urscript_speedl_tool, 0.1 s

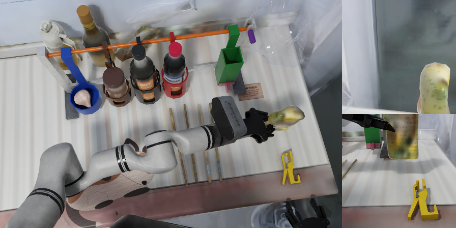R 354 860 21, -14 45 88, 99 1 16, 62. L 266 761 231, 89 35 30, 31 1 -95, 11. Camera 892, 0 95 31, 100 0 0

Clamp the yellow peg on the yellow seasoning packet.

speedl(in_tool([0.039, -0.004, 0.154, -0.04, -0.01, 0.04]), a=5) # right
rq_move(1) # right
speedl(in_tool([0.000, 0.000, 0.000, 0.00, 0.00, 0.00]), a=5) # left
rq_move(255) # left
